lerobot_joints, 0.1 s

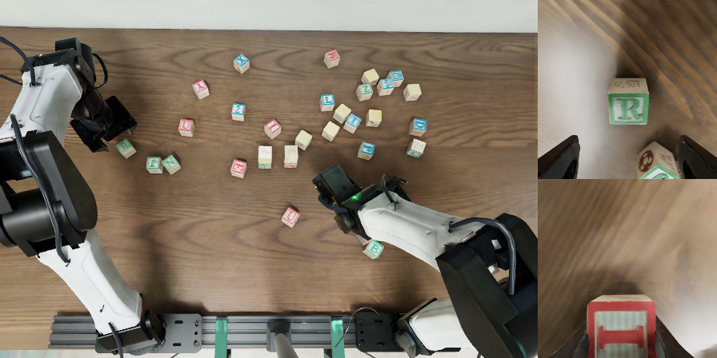R joints 30 96 39 -31 29 90, 244 -206 15, 25 -41 -88, -87 -50 -1, 30. L joints 14 123 97 -64 0 -25, 400 356 73, -1 1 -100, 64 -77 -1, 58. Camera 62 34 787, 32 -2 -95, 0 -100 2
{"right_j1.pos": 30.4, "right_j2.pos": 96.4, "right_j3.pos": 38.5, "right_j4.pos": -31.2, "right_j5.pos": 28.7, "right_j6.pos": 90.4, "right_grip.pos": 30, "left_j1.pos": 14.5, "left_j2.pos": 123.1, "left_j3.pos": 97.3, "left_j4.pos": -64.3, "left_j5.pos": -0.1, "left_j6.pos": -25.1, "left_grip.pos": 60}

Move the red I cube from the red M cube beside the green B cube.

{"right_j1.pos": 30.5, "right_j2.pos": 96.3, "right_j3.pos": 38.1, "right_j4.pos": -31.2, "right_j5.pos": 29.6, "right_j6.pos": 90.9, "right_grip.pos": 14, "left_j1.pos": 14.5, "left_j2.pos": 123.1, "left_j3.pos": 97.3, "left_j4.pos": -64.3, "left_j5.pos": -0.1, "left_j6.pos": -25.1, "left_grip.pos": 61}
